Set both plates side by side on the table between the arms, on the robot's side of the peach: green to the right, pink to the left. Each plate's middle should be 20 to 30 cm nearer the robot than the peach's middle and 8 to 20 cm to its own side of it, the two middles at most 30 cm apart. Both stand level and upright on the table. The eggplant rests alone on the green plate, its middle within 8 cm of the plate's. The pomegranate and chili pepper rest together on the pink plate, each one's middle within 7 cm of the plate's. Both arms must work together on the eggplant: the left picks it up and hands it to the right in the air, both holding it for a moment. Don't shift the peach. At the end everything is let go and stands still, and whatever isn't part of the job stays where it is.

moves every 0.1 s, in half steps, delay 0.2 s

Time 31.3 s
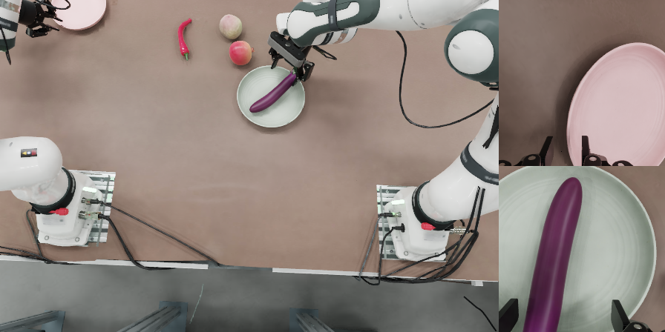C575 R529755398475593472426500568088e606620342 L336760450525590537548455576030e356618353

R459416558501536498500 L500522519
R435430566501546496500 L500514515
R417458570501552496500 L500510513
R406482573500556494500 L499506510
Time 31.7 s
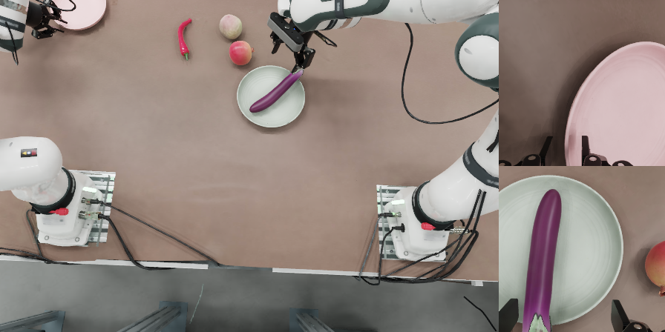C575 R525742406472593479438499579088e606617339 L336763452525590537548456576030e356621356

R400506578502556494500 L499506510
R400526586502556494500 L499506510
R405546589502554492500 L499506508
R410558591503552490500 L499506508
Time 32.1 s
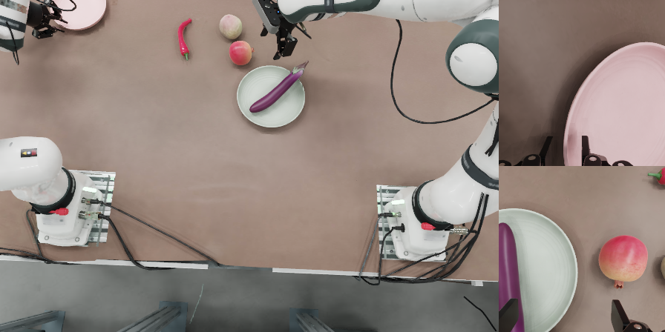C575 R512735413468594487465501594088e601619339 L336763452525590537548456575030e356622356

R429558580502540492500 L499506508
R443552568504528493500 L499506508
R467540552504516495500 L499506508
R483528541506508495500 L500506506
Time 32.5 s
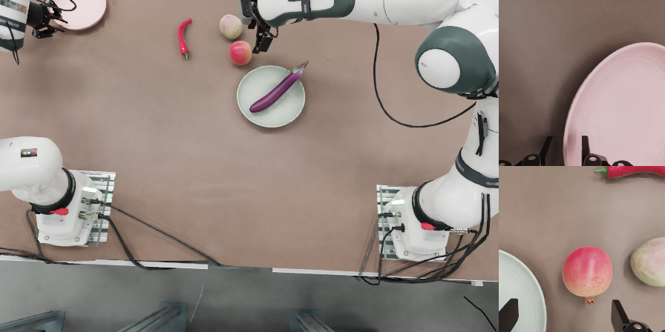C575 R500740420468595494488502599088e594626342 L336763452525590537548455576030e356622357

R494522534506502495500 L498506506
R497518529506500495500 L497504503
R498518525506500495500
R499520523504500495500
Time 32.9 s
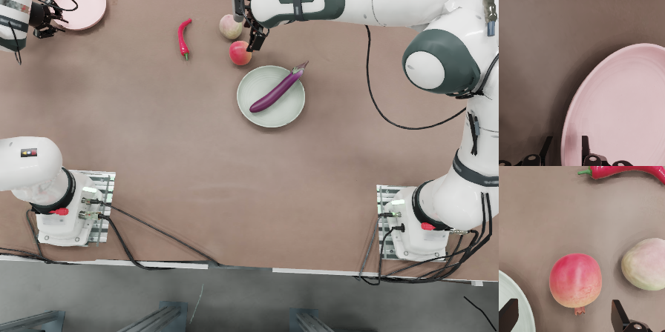C575 R498741423468595495491502600088e591629344 L336764453524590537548455576030e356622357

R499522523504500495500
R499522523504498495500
R500522521504498495500
R500522521504498495500
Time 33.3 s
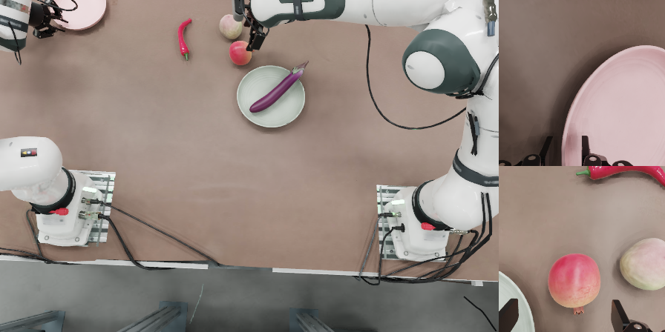C575 R498741423468595495492502600088e591629344 L336764453524589538548455576030e356622357

R500522521504498495500
R500522521504498495500
R500522521504498495500
R498520518
R498516514
R497510510
R499502504
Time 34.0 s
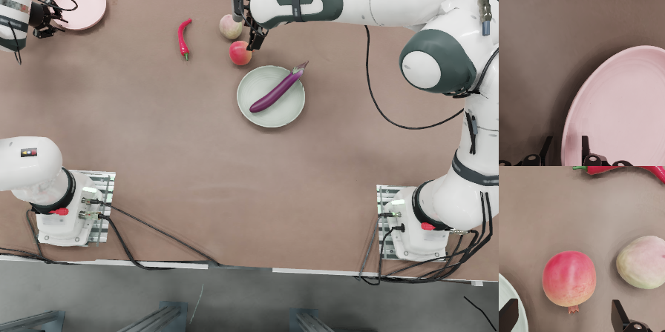C575 R498743425470595497491501600088e590631345 L336764453524589538548455576030e356622357

R500496500
R503492499
R503492497
R504494495
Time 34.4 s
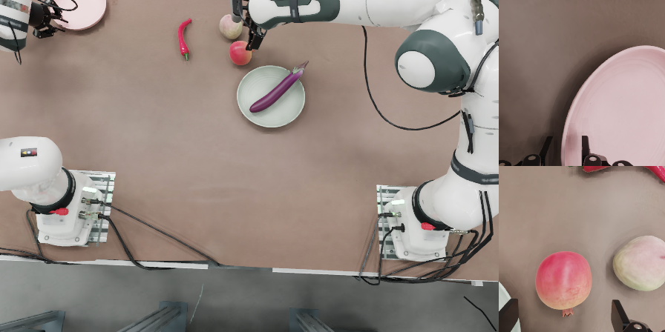C575 R498745426470595497491500600088e590632346 L336764453524589538548455576030e356622357

R504494495
R504494493
R504494493
R504494493
R502502492 L500500500500500500470
R499508489 L500498500500500500470
R493526487 L500498500500500500470
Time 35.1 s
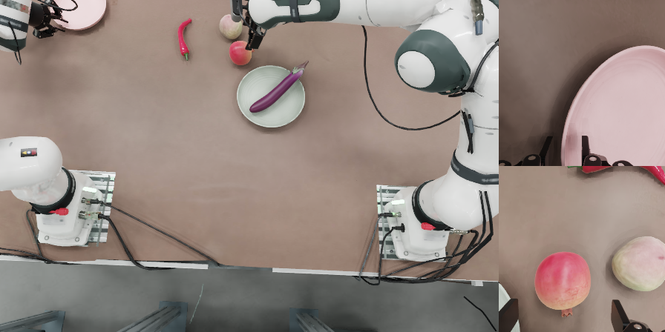C575 R498744426470595497491500600088e589633346 L336764453524589538548455576030e356622357

R486544483 L500498500500500500486
R480558485 L500498500500500500495
R473568487 L500498500500500500495
R473562493 L500488500500500500495
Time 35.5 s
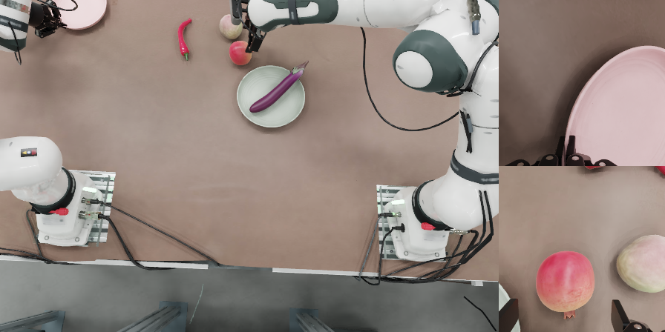C575 R497749425471596496491502600088e588635347 L336764453524589538548455576006e356622357

R473554498 L500478500
R479538502 L513456492500506500495
R480524502 L526434483500512500495
R485512502 L563420461500528500495
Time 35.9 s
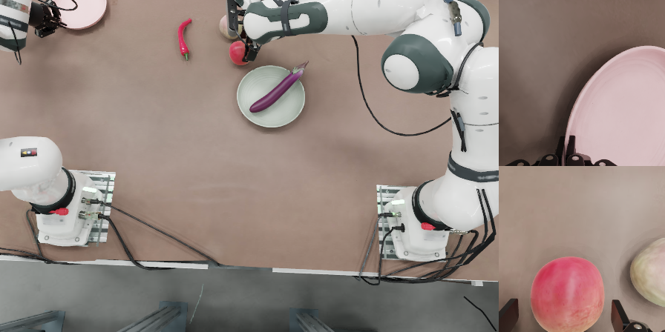C575 R495759423471596496491502600088e586639349 L336764454524589538548455575006e356622356

R487506500 L598410436498542499495
R490500499 L633418406496558499495
R492498498 L654428385494568500495
R492496498 L664442372494574500495
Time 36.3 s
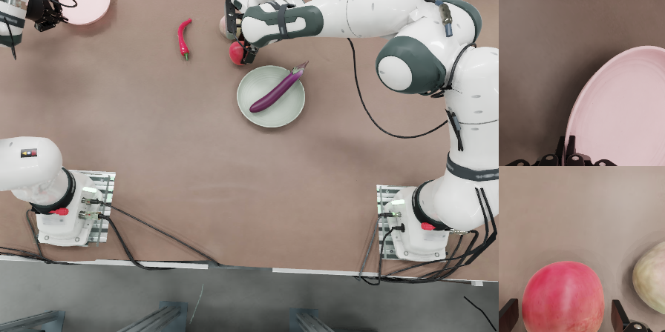C575 R494761424471596496491502600088e585642350 L345755452530589536559454566006e358617351

R492496498 L666452368495576503495
R492496498 L664464367495578503495
R492496498 L659470368495578503495
R492498498 L656476371495578503495
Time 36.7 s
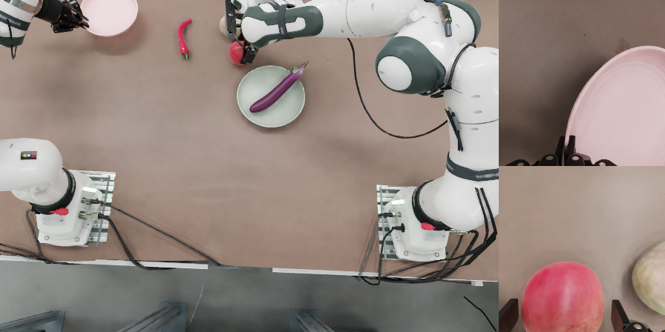C575 R493761424471596496491502600088e585642350 L370750439541589522579454541006e363611343

R495498496 L652478372497578503495
L649484373497578503495
L647488372497578503495
L643496373496578505495
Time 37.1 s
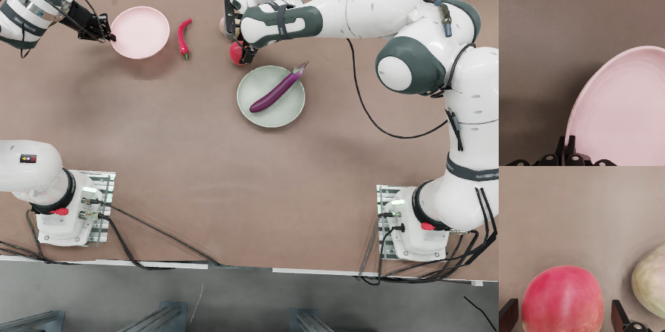C575 R493761424470595496491501600088e584642350 L395749425546588505588453508006e368608338

L640504376498578506495
L627512383498574506495
L617522390498570506495
L585532409496556507495
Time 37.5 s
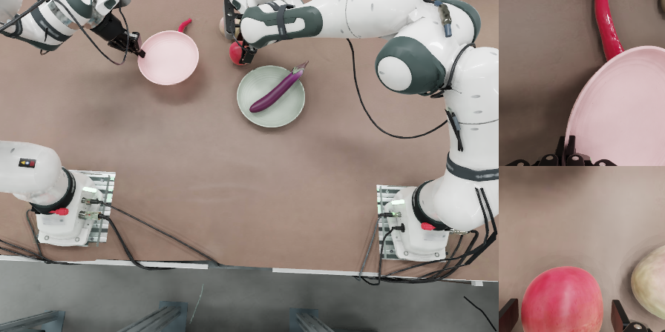C575 R492761424470595497491501600088e584642350 L420750411545588489585453474006e374607336

R503502497 L560544429496544507495
R503500497 L526550456496528507495
R503500497 L505552478496518505495
L492550491498510506495
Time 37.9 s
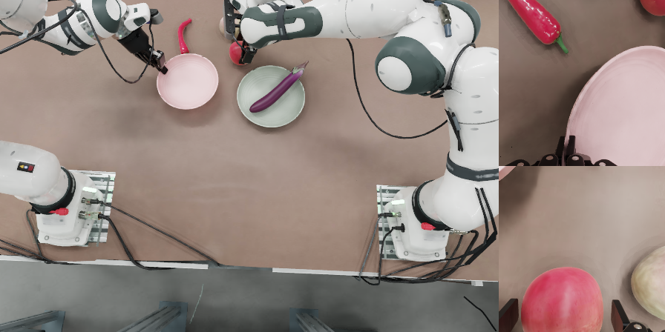C575 R492761424470595497491501600088e584642350 L434754399541589478577454455006e378608337

L490544497498508506495
L490538497498506506495
L493530496498506506495
L493526496498504506495
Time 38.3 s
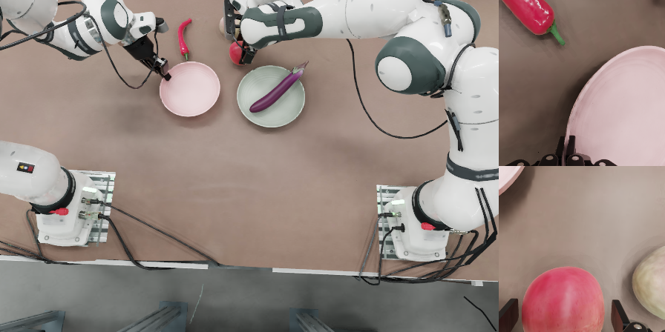C575 R492761424470595497491501600088e584642350 L434760399540589477575454454006e379611342

L493522496498504506495
L494518494498504506495
L495514494499506504495
L495512494499506504495
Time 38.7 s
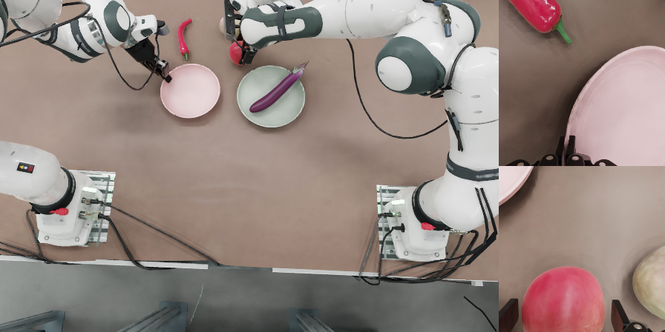C575 R492761424470595497491501600088e584642350 L434762399540589477576454454006e380612344

L495508494499504504495
L494508494498504506495
L494506494498504506495
L494506494498504506495
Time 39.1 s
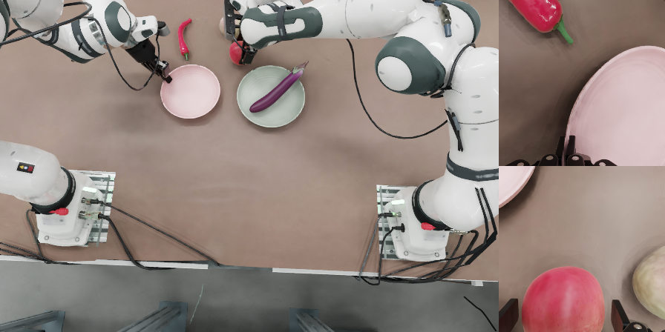C575 R492761424470595497491501600088e584642350 L434763399540589477575454453006e380613345

L494506494498504506495
L494506492498504506495
L494506492498504506495
L494506492498504506495
L494506492498504506495
L494506492
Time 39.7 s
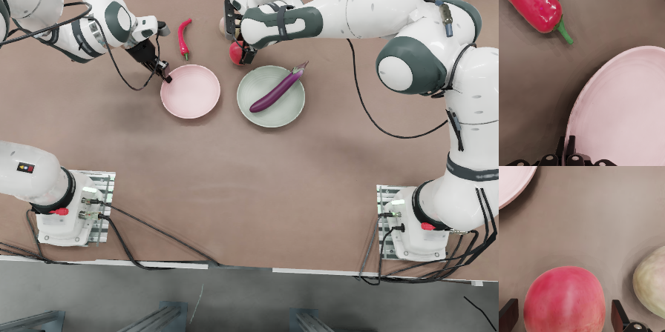C575 R493761423470595497491501600088e585641349 L434763399540589476575454453006e380613345

L494506494
L494504494
L495504494
L497502495
L497502495
L497502495
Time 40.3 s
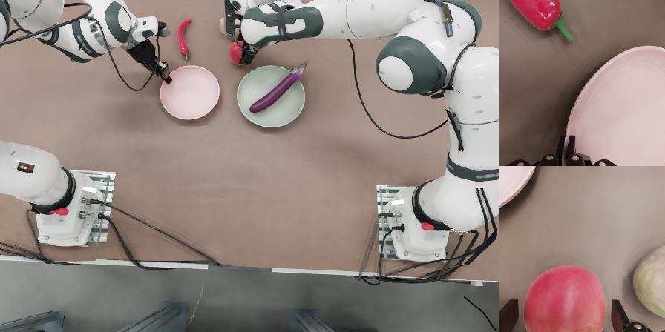C575 R493761423470595497491501600088e585641349 L433764398539589476575454452006e380613345

L497502497
L495502496
L497502497
L497502497
L497502497
L497502497
L496502499
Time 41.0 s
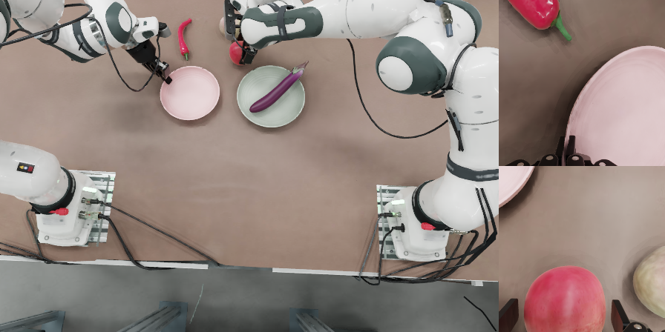C575 R493761423470595497491501600088e585641349 L433764398538589476575455452006e380613345

hold
hold
hold
hold
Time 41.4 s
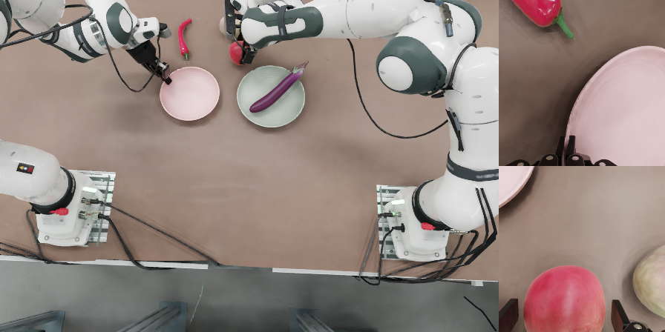C575 R493761423470595497491501600088e585641349 L433764398537589475576455452006e380613345

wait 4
R499500502500500500460 L501498498501500498540
R499500502500500500460 L501498498501500498540
R499500502500500500460 L501498498501500498540
R500500500500500500460 L501498498501500498529
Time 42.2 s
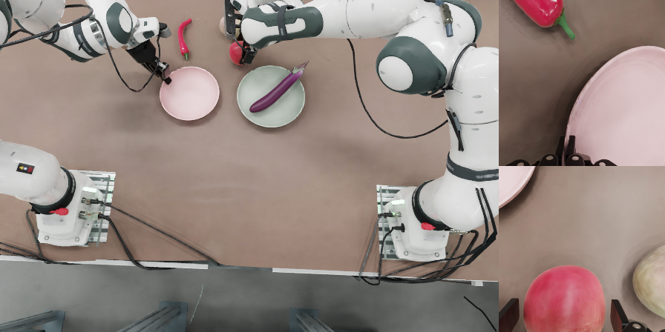C575 R493761423470595497491501600075e585641349 L433764398537590476576456452017e380613345

R500500500500500500460 L496488501501500498516
R500500500500500500460 L492478504
R500490500 L488460519499494502500
R500480500 L482442532500488506500
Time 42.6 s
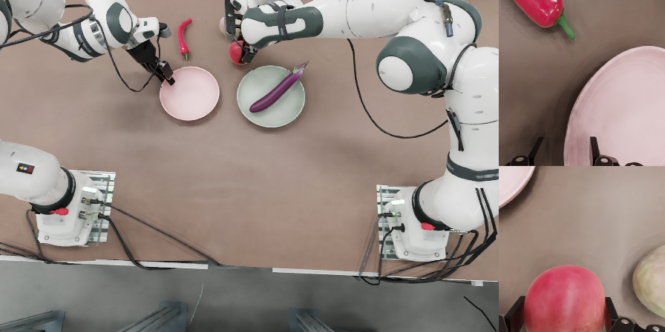C575 R493761423470595497491501600075e585641349 L433764398537590476576455452046e380613345

R492454491 L486434550500478515500
R486432479500496500490 L493432563502470520500
R464416447500490500490 L504442568500464525500
R451410417499486497490 L512456569498460527500
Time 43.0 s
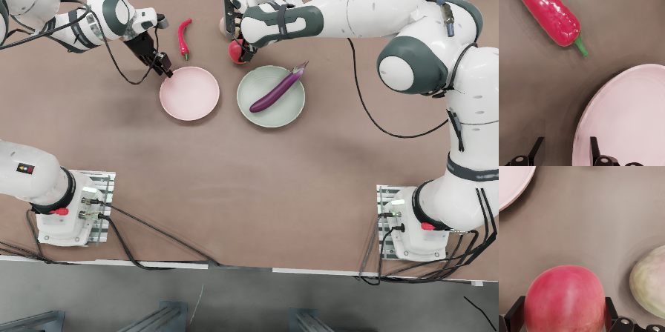C575 R491757424469595497491500600075e585640348 L431758406535591478582459460046e380612344

R432424384499482497490 L516468570496460526500
R419440363499478496490 L519478573494460525500
R412468353499476496490 L521488580492458527500
R411490350499476496490 L523498587489458528500
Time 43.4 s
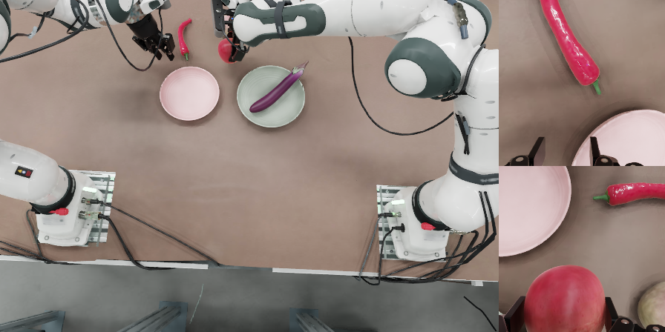C575 R481745411469595495483500599075e584634343 L433752416526595484593471479046e382613343

R417514363499478496490 L526502592487456527500
R424532375499480496490 L528504597487456527500
R439546407501484498490 L527504601485456527500
R450556434501488498490 L529502601483456528500
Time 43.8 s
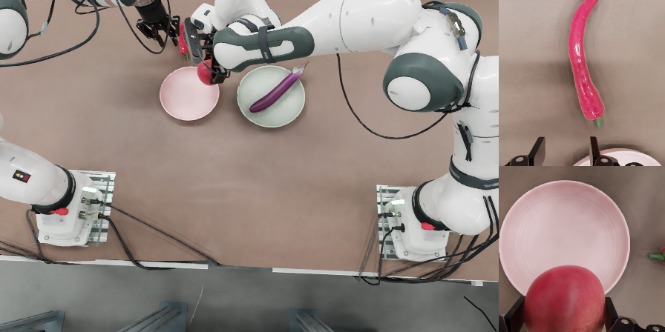C575 R467744388471595491471501596075e579633337 L436749428516597483599485502046e387618348

R466558468502492501490 L523504587485466522500
R476556490 L519506571488474517500
R482548505 L514508548493486510500
R482540509 L507506530496492505500
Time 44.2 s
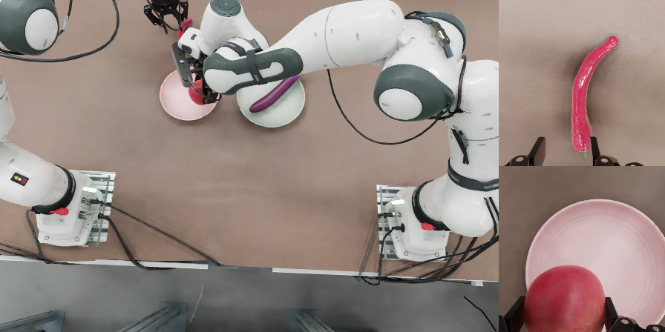C575 R463751379473596489466501594075e575635335 L439749439508597478597497523046e392626356

R482532509 L503502516
R482528509 L501498509
R482524509 L501496504
R482522509 L501496504
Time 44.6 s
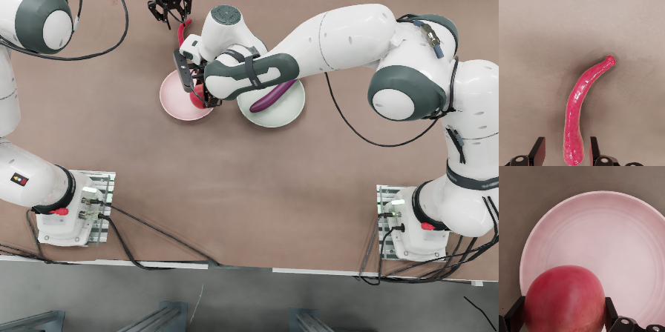C575 R463756379473596489466501594075e574638336 L440750442507597477597500526046e394631359

R482518509 L501498503
R482516509
R483512507
R483510507
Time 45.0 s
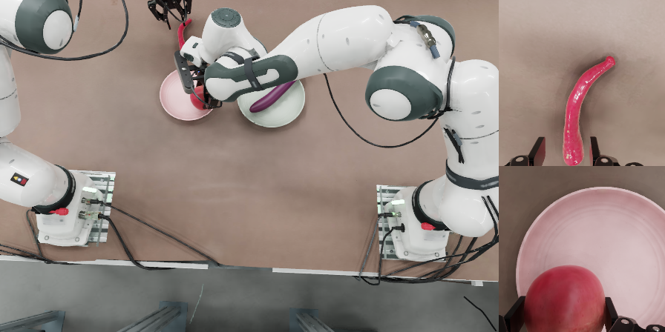C575 R463758379473596489466501594075e574639337 L440750442507597477597500526046e394631359

R483508507
R483508507
R483508507
R484508505
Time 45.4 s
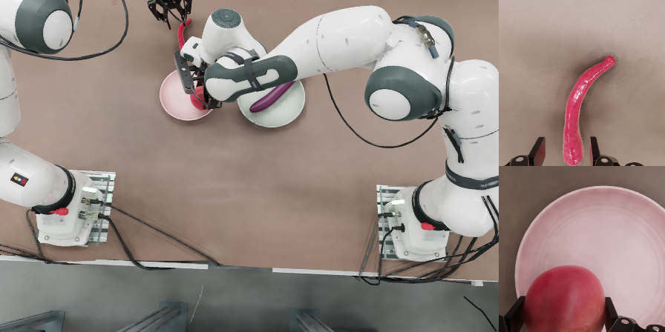C575 R463758379472595489466501594075e573640337 L440749442507597476597500526046e394631359

R486506504
R491504501
R496502501
hold
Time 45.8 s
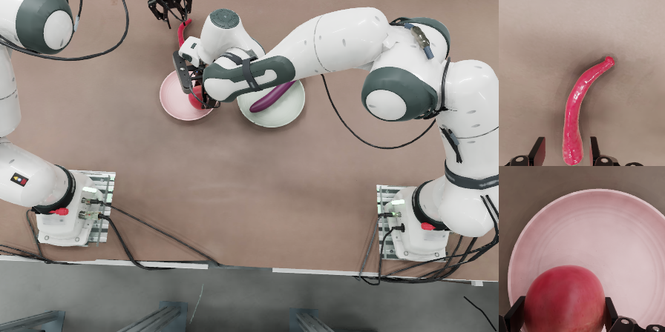C575 R461759380472595489466501594075e573641337 L440749443506597476597500526046e394631360

hold
hold
R503498499
R503498499
R503498499
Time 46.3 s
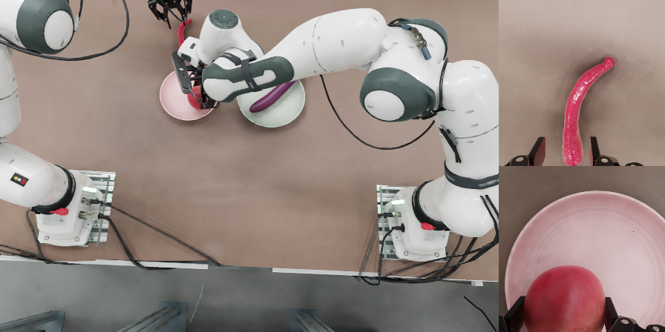C575 R460760380471595489466500594075e572642337 L440750443506597476597500526046e394631360

R504498499
R504498501
R504498501
R504498501
R504498501
R504498501
R504498501
R504498499
R504498499
R504498499
R504498499 L499506497
R504498499 L499512496500502500500
R504498499 L503532490
R504498499 L505552485500504500500
R504498499 L506570481
R503498499 L505580483
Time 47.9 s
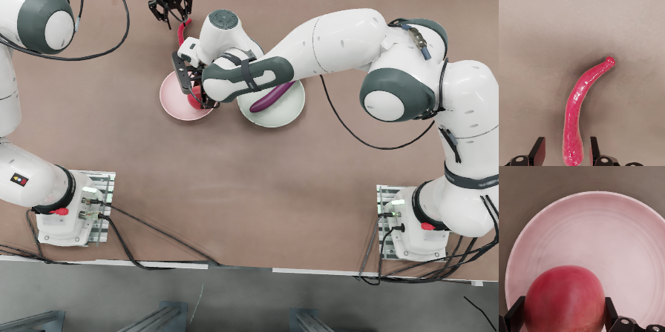C575 R460760380472595489465500594075e572642337 L440751442506597475597501526046e395632360

R503498497 L505574485
R501498496 L504564487503504497500
R501498496 L505548491504504495500
R501498496 L506534494504504495500
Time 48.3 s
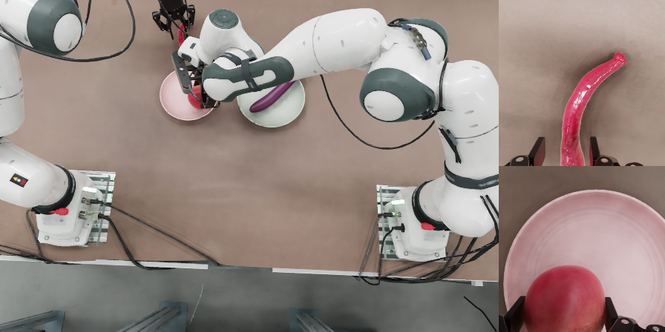C575 R460760381472595490465500594075e572642337 L440762439504597475597503525046e396635362

R501498496 L506524495504504495500
R501498496 L508516496504504495500
R501498496 L508512496504504495500
R501498496 L507510498504504495500
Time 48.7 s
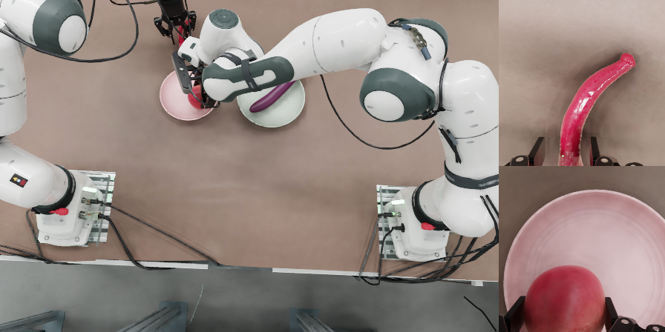C575 R460760380472595490465500594075e572642337 L440766438504597475597503525046e397637363

R501498496 L505510497504502495500
R503498497 L504510499504502495500
R503500497 L504510499504502495500
L504510499504502495500
L505510497504502495500
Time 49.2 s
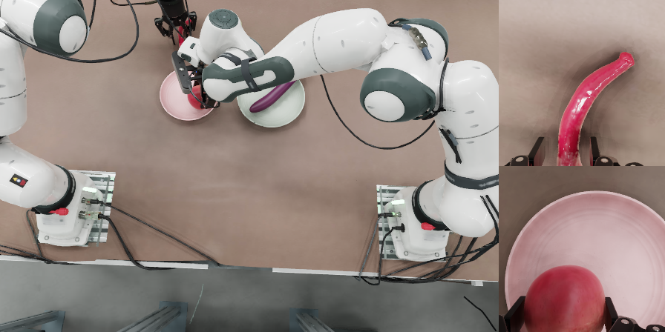C575 R460759380472595490465500594075e572642337 L441766438504597475597503525046e397637363

L505510497504502495500
L503508497502502494500
L503504497502502494500
L503504497502502494500
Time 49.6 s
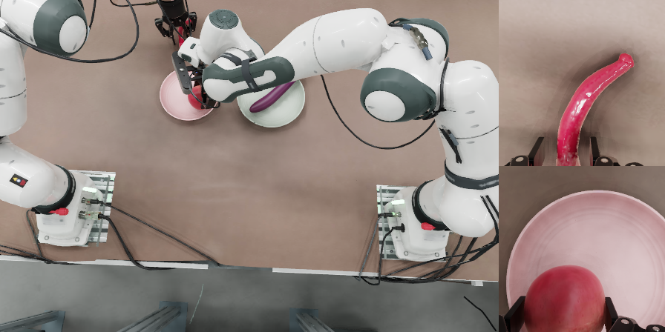C575 R461759380472595490465500594075e572641337 L441766438504597476597502525046e397637363

L503504497
L503504497
L503502497
L503502497
L503502497
L503502497
L503502497
L503500497
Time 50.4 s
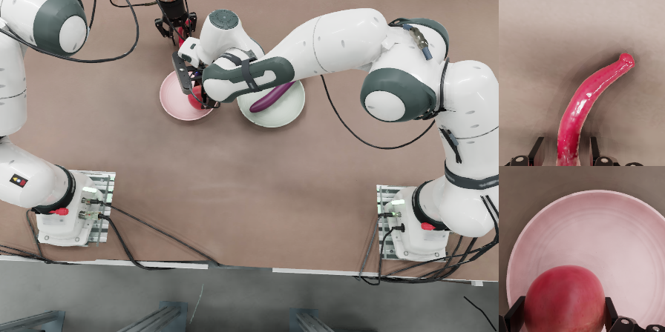C575 R461759380472595490465500594075e572641337 L441767439504597476597502524046e397637363

L503498497
L501496496
L501496496
L501496496
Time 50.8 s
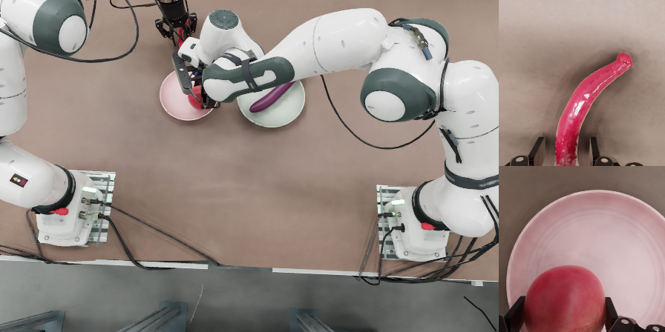C575 R461759380472595490465500594075e572641337 L441767439504597477597501523046e397637363

R500498500498502499514 L501496496499500497460
R500498500498502499514 L501496496499500497460
R500498500498502499514 L501494496499500497460
R500500500498502499509 L497498495498498499470
